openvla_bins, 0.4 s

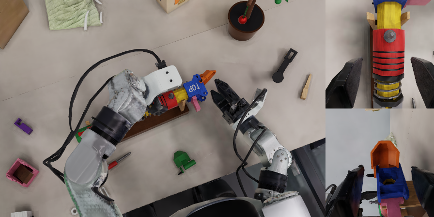R 131 -48 903, -60 -75 28, -3 37 93, 54. L -7 -22 868, 36 12 92, 40 88 -27, 55. Camera 940, 0 -30 -96

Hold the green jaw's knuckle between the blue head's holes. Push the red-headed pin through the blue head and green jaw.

133 134 126 128 128 128 177 125 127 121 128 128 128 179
